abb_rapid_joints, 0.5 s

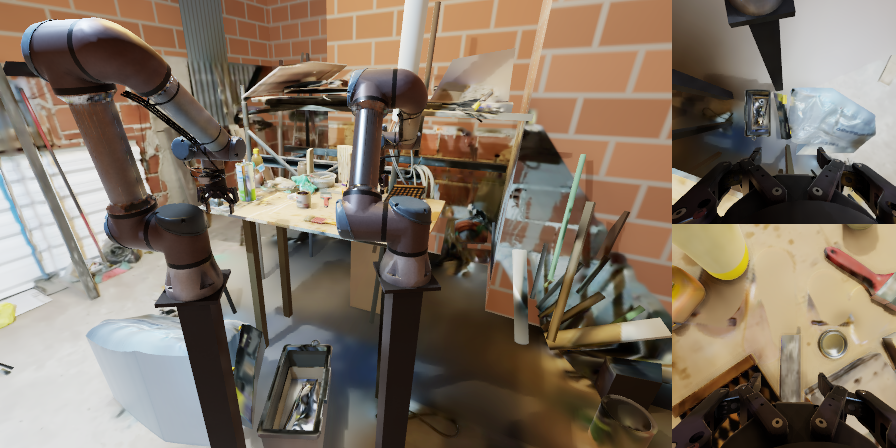R joints 74 -55 87 -121 -89 46, 688 -360 963, 0 0 -100, 88 48 0, 87. L joints 70 -97 136 -128 -90 -8, 377 311 1002, 0 0 -100, 19 98 0, 87. Camera -806 -23 1443, 92 -9 -39, -10 -100 -1
T_ROB_R: MoveAbsJ [74.2,-54.8,86.6,-121.5,-89.3,46.2], vmax, fine, tool0;
T_ROB_R: g_MoveTo 87.1;
T_ROB_L: MoveAbsJ [70.4,-97.2,135.6,-128.0,-89.9,-8.2], vmax, fine, tool0;
T_ROB_L: g_MoveTo 87.1;

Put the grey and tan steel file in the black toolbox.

T_ROB_R: MoveAbsJ [74.3,-54.5,86.4,-121.5,-89.4,46.3], vmax, fine, tool0;
T_ROB_R: g_MoveTo 84.6;
T_ROB_L: g_MoveTo 86.7;
